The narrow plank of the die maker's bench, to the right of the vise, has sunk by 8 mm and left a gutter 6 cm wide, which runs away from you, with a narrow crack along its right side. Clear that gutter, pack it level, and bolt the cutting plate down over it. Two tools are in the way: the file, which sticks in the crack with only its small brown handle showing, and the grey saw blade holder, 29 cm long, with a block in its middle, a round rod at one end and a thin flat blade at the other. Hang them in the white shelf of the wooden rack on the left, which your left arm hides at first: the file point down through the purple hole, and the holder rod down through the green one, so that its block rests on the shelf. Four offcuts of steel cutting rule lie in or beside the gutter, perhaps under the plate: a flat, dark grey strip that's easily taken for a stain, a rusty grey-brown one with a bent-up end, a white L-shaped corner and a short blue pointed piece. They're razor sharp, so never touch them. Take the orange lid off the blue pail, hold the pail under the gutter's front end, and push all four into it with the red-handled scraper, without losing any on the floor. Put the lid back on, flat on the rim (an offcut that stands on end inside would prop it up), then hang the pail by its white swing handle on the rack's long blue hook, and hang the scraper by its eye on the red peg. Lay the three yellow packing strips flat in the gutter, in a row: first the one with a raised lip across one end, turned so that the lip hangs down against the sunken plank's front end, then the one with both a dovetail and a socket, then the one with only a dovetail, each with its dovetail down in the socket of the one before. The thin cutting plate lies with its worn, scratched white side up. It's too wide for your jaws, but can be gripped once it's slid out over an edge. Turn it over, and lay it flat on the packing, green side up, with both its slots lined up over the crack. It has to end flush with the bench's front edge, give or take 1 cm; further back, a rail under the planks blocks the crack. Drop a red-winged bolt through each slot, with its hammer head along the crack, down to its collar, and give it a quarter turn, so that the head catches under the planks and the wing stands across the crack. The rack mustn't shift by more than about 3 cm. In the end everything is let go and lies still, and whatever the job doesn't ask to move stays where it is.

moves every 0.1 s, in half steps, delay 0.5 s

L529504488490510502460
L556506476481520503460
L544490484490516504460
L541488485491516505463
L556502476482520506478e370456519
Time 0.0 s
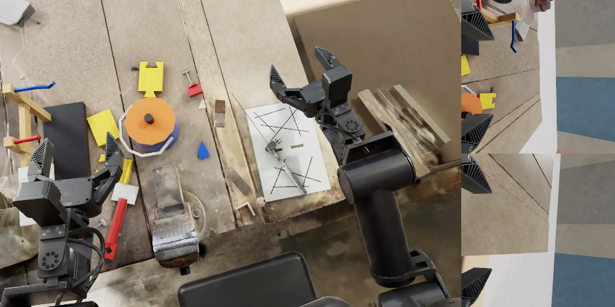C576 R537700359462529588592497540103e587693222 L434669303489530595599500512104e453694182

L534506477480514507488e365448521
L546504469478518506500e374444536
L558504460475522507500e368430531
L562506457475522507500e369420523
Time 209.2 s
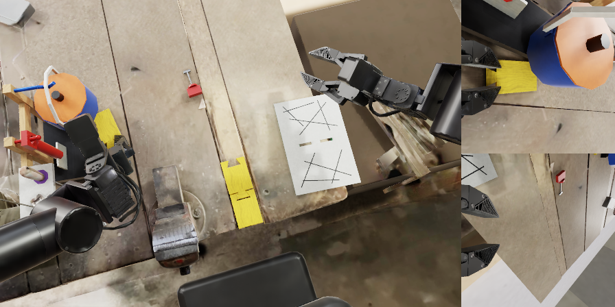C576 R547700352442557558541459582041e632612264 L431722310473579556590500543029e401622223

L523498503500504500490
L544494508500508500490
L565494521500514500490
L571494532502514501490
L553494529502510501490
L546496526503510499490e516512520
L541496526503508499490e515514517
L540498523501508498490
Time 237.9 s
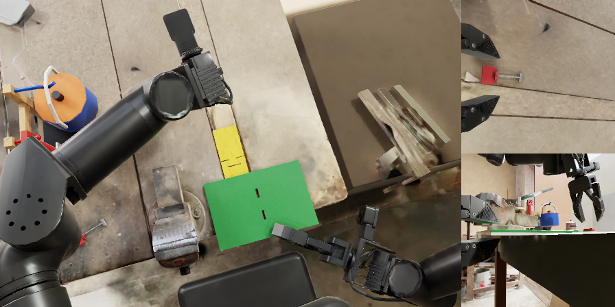C576 R528722261406499535499600501028e630653254 L480712346483591539592500540057e442631255

R502506501
R503506499
R503506499
R503506499
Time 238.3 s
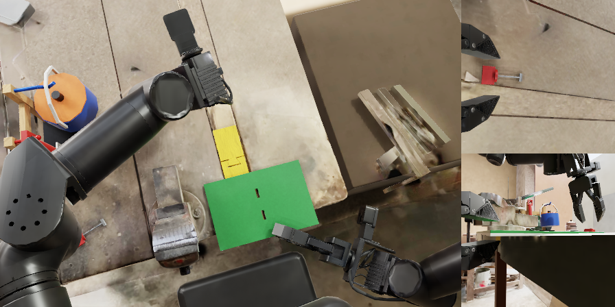C576 R528722260406499534499600500030e630652254 L480712346483591539592500540057e442631255

R503506499
R503506499
R500504500
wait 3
R517502475501500498540
R529504456502500496540
R531506452497500497531
R516504472498498490513
R506502485500496485500
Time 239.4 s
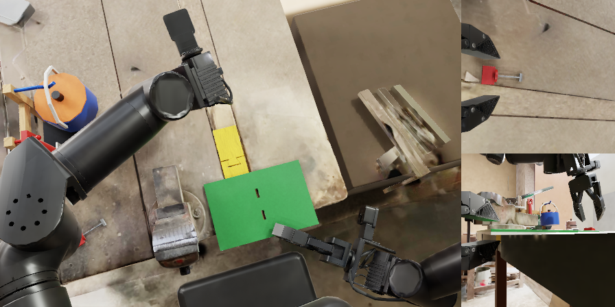C576 R528722260406500534500600500030e630652254 L480712346483591539592500540057e442631255

R500500494502496475500
R497502497503494467500
R496498498503494467500
R497496501504494465500e533452473
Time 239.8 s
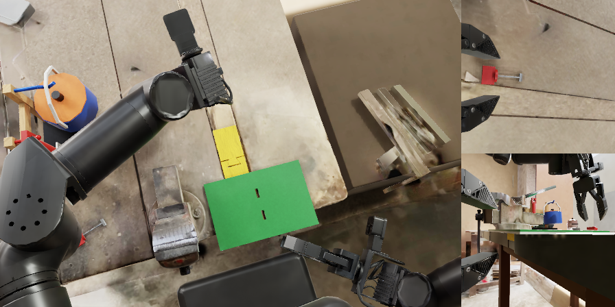C576 R532723253406504533504600500070e633651252 L480712346483591539592500540057e442631255

R497496501504494465500e534454465
R497496503503494467500
R495496502503494467500
R493496501503494467500
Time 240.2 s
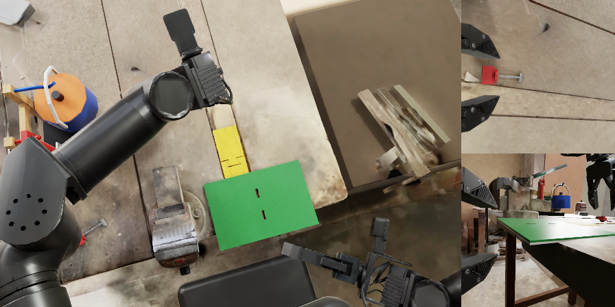C576 R532725251407522530523597502070e636645250 L480712346483591539592500540057e442631255

R494494500503494467500
R491494501503494467500
R490494502503492467500
R487492501503492467500
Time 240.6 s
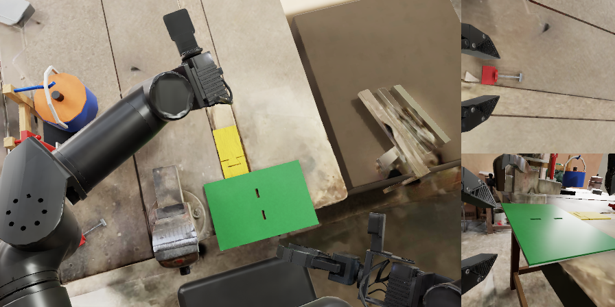C576 R531725249416549525551586506070e642636245 L480712346483591539592500540057e442631255

R486492503505492467500
R483492499502490468500
R484494502502490468500
R481494503505490467500e443532567
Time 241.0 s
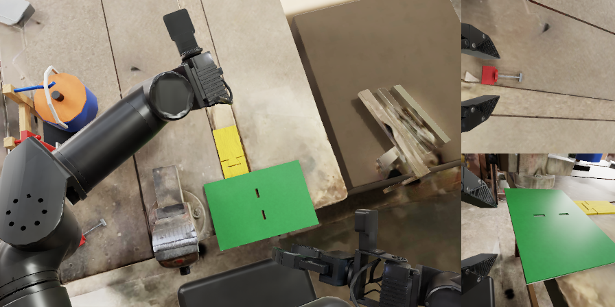C576 R531727249432570522573568510070e642634245 L480712346483591539592500540057e442631255

R482494501503490467500e432536569
R480494496501490468500
R478494500502488468500
R480494502504490469500
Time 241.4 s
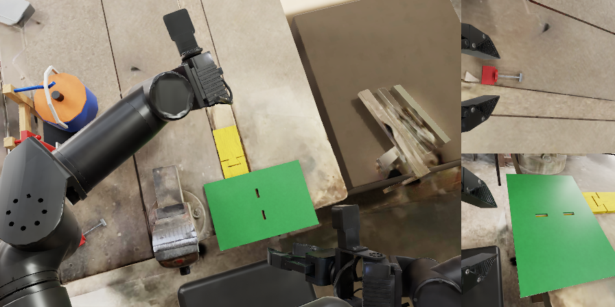C576 R531727249452585520587546515070e635637255 L480712346483591539592500540057e442631255

R481496505505490467500
R481498503503490467500
R482496506503494484500
R485496505
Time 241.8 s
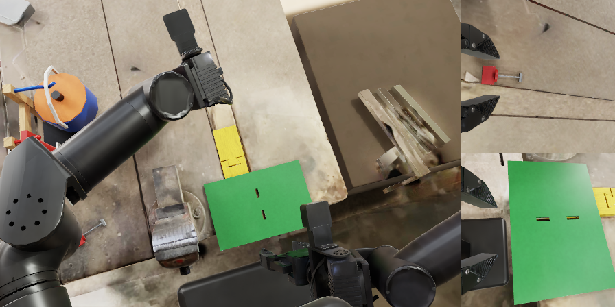C576 R530727248475595518596521521070e620643269 L480712346483591539592500540057e442631255

hold
hold
R495500507
R495500513
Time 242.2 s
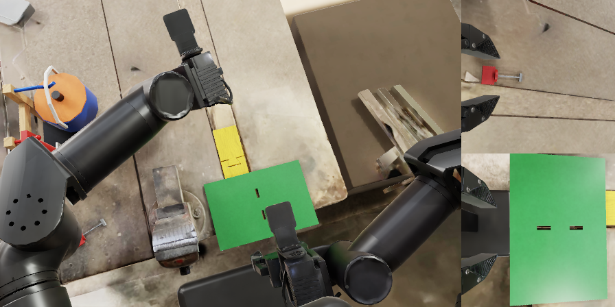C576 R528726249495598520596500526070e603647278 L480712346483591539592500540057e442631255

R494500515
R496500516e484472517
R496500516e479466519
R496498516
R496498514
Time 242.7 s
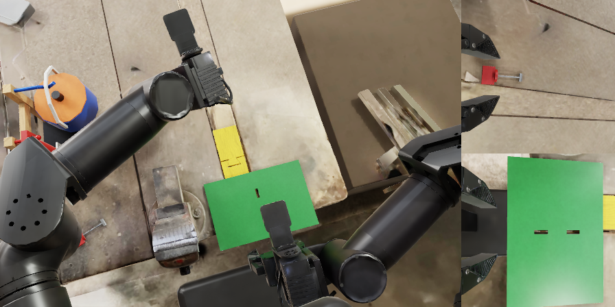C576 R527726249495598519596500526070e601646279 L480712346483591539592500540057e442631255

R496500514
R494500515e483472515
R495500517e478468517
R494498519
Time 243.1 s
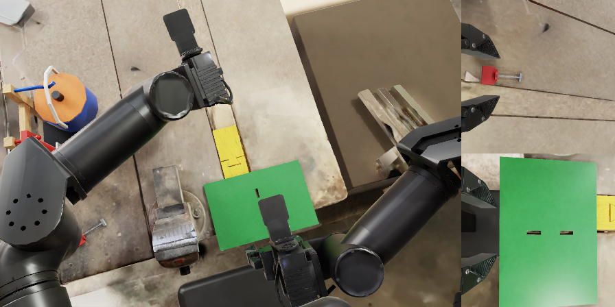C576 R526726252495598519597500526070e599642282 L480712346483591539592500540057e442631255

R496498516
R495498513
R494498515e487476510
R494500515e483472510
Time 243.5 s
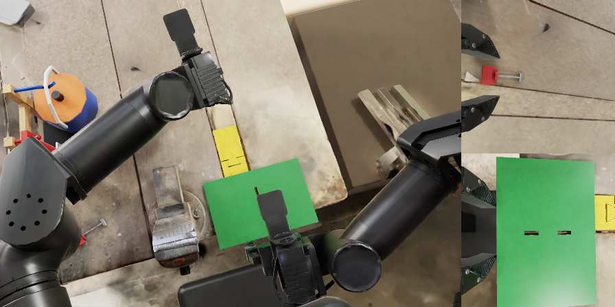C576 R526727254495598519597500526070e598639283 L480712346483591539592500540057e442631255

R495498517
R495500517
R496500516
R496498516
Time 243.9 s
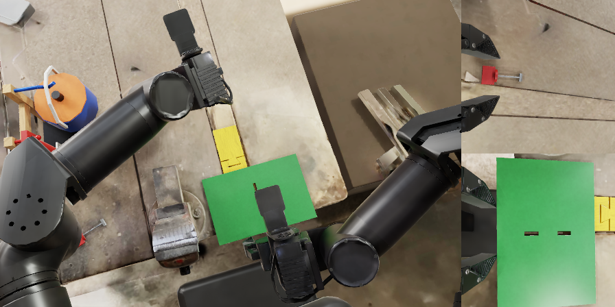C576 R525727256495598519597500526070e596635285 L480712346483591539592500540057e442631255

R496498516e489476506
R496500516e486476507
R497498512
R498500506
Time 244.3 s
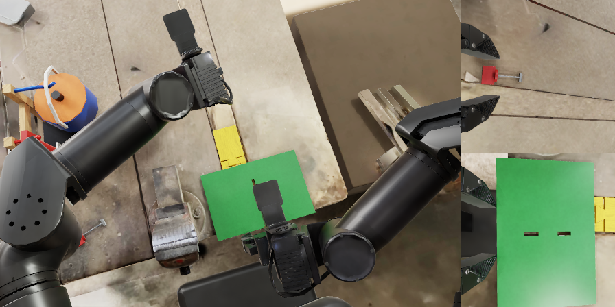C576 R524727259495598519596500527070e595632286 L480712346483591539592500540057e442631255

hold
hold
L498516506493504497500
L494530508487506495500
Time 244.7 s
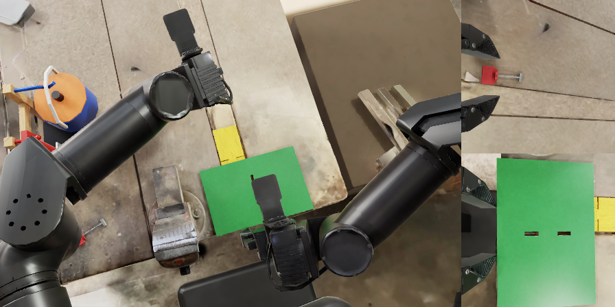C576 R524726261495598519596500526070e594629287 L480712346483591539592500540057e442631255

L492530509489504495500
L497526507491504496500
L498520506493504497500
L500516504
L502516501497500501500
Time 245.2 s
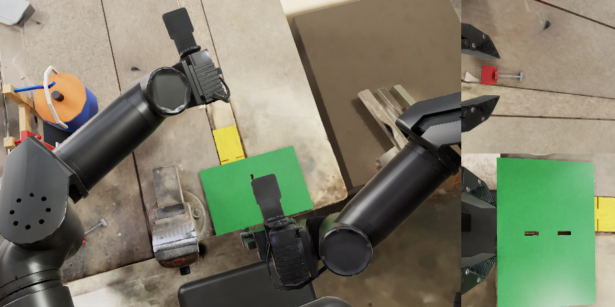C576 R524727261495598519596500526070e593628287 L479715347486593535593500537057e444631256

L503518497
L503518499498502499500
L501516498
L500510500498500499460
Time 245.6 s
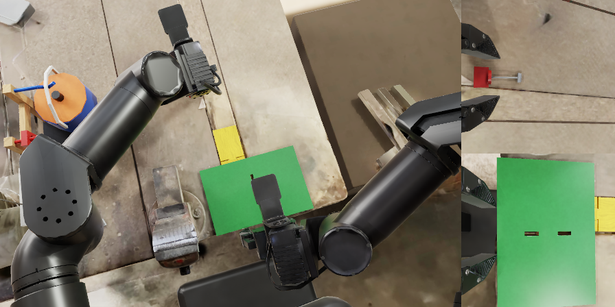C576 R524727261495598519596500526070e593628287 L479719348489594531594499535057e450632257

L503504499498500499460e507512499
L503502499500500500460
L508504497499500497468
L503502499500500500468
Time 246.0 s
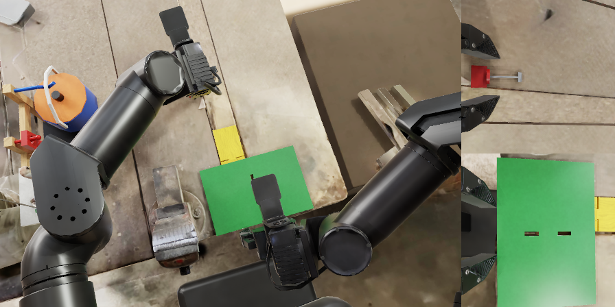C576 R524727261495598519596500526071e593628287 L478722348490595530594499535057e453633258

L503502499500500500468
hold
hold
hold
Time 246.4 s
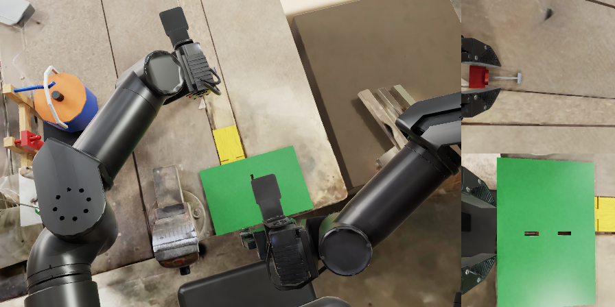C576 R524727261495598519596500526071e593628287 L479722348490595529594500535033e454635257

hold
R504492491 L503474493
R507484479 L505446489
R508470477 L508444491499496493490
R506458481 L509458489498492490490
R498448504500504504460e513462499 L518472468494484482490
R494446519502506512460e528458496 L528476453491476475490
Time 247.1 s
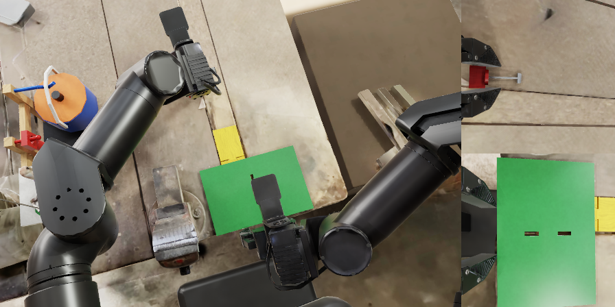C576 R523726261494598520597500526071e593628287 L479722347489595528594500534033e452634257

R489446537506512518469 L527482451489478474490
R487450547506516522487 L526484454490480476490
R490462539503514519500 L519486465493484482490
R491462542503516519500 L520486463493486482490
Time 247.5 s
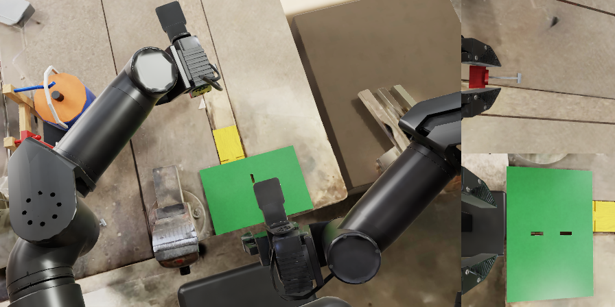C576 R524718259494598520597501525063e596625286 L482713343494597526591494541033e444633255

R488458545504516521500 L523484460491482479490
R490462539503514519500 L519486465494484482490
R490462539505514519500 L519488465494484482490e473530476
R488458545506518522500e544516473 L523486460491482479490e474534474
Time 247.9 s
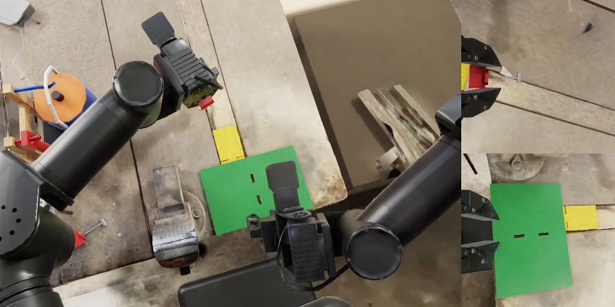C576 R521709268482595525598514516032e604619284 L487709333507598519582483555033e435635251

R491464537503516519500e538518477 L522488464491486481490
R492468535501514518500 L520488463493486482490
R488462545502516520500 L523484460491482479490
R492466540503516519500 L520486463493484482490
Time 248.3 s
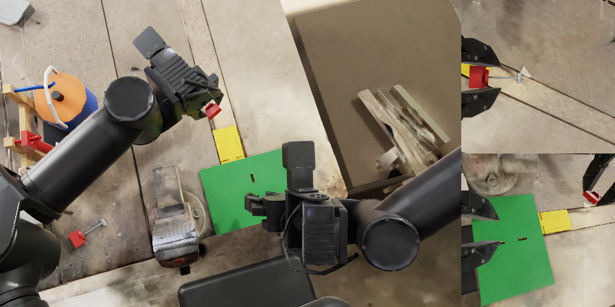C576 R517700278471591531596528507031e613618280 L492706326518597516572476565033e429639247

R491468537503514519500 L518488467494486482490e488538473
R490470533501512518500 L520486467494486482490e492542473
R494474530503512514500e513518490 L520492469492486483490
R494480524502510512500e508520492 L515494474494490489490
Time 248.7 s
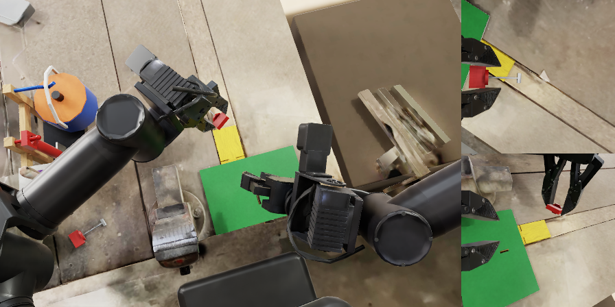C576 R515693286463585537591540499031e618620276 L496704319529595513561471574033e425644243

R500496506498504506500 L511492479496492490490
L512490481496492490490
R502504494 L509492484497492492490e503532482
R502504494 L508494486497494492490e507534483
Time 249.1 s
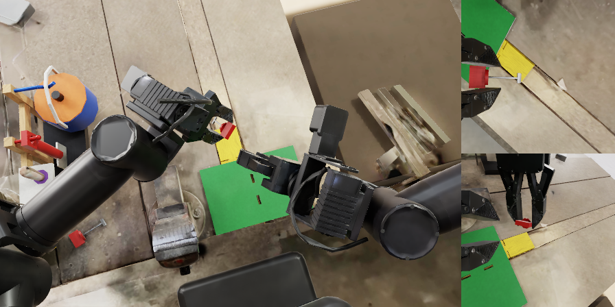C576 R512684296455577545584554491031e622620274 L500701312540591512548468582033e422650237

R502506494 L513496484496494490490
R502506494 L511496485497494492490
R502506494 L509494489499494493490
R502506494 L507494490498496495490
